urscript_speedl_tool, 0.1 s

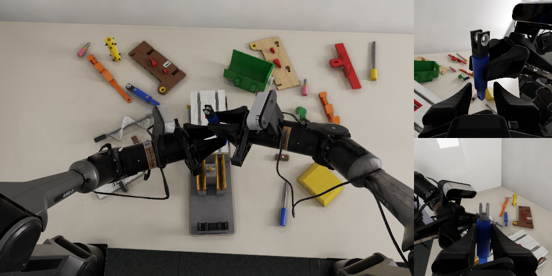R 15 590 277, -91 26 32, 37 16 91, 20. L 14 627 261, 93 13 33, 36 -42 -83, 34. Camera 840, -1 93 38, 100 1 0

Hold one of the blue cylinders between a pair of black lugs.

speedl(in_tool([0.000, 0.000, 0.000, 0.00, 0.00, 0.00]), a=5) # right
rq_move(237) # right
speedl(in_tool([0.000, 0.000, 0.000, 0.00, 0.00, 0.00]), a=5) # left
rq_move(164) # left
